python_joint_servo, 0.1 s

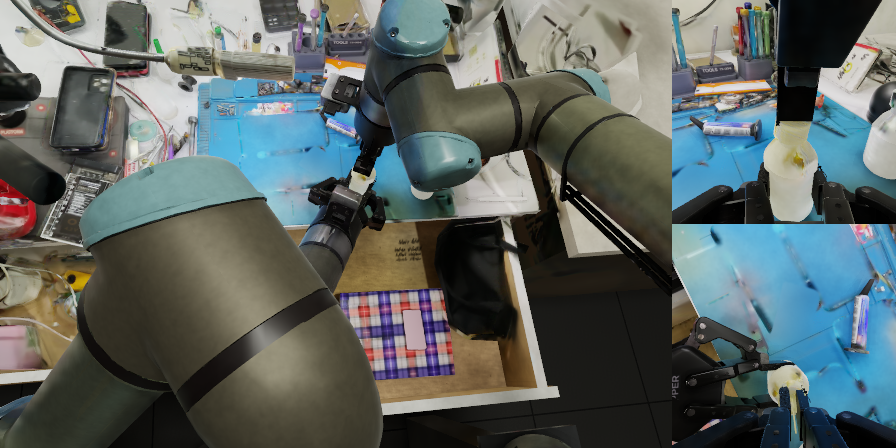R joints 98 -74 107 -125 -89 125, 527 -83 106, 3 2 -100, 90 -44 2, 8. L joints 30 -44 130 -234 -63 165, 516 -77 36, 77 -43 -47, -48 -87 0, 35. Camera 193 42 776, 32 -9 -94, -9 -99 6
right.servo_j([1.717, -1.297, 1.862, -2.175, -1.558, 2.184])
right.gripper.move(0.008)
left.servo_j([0.530, -0.766, 2.269, -4.092, -1.100, 2.876])
left.gripper.move(0.035)

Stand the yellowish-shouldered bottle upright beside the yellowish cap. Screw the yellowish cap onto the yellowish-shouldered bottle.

right.servo_j([1.719, -1.300, 1.854, -2.156, -1.560, 2.279])
right.gripper.move(0.000)
left.gripper.move(0.000)
